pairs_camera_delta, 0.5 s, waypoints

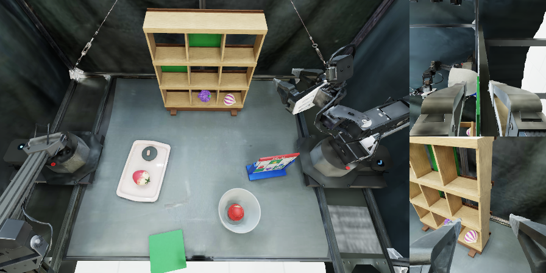R 226 -166 554, -52 -67 53, 85 -46 25, 60. L -139 439 581, 98 -17 11, -2 46 89, 28. Camera 723, 2 -46 -89

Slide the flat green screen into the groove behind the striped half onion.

R: position x=+0 y=+0 z=+0 rotation rx=-0.1 ry=-0.1 rz=-0.1 grip=+1 | L: position x=-7 y=-35 z=+20 rotation rx=+0.8 ry=-4.1 rz=-7.2 grip=-1
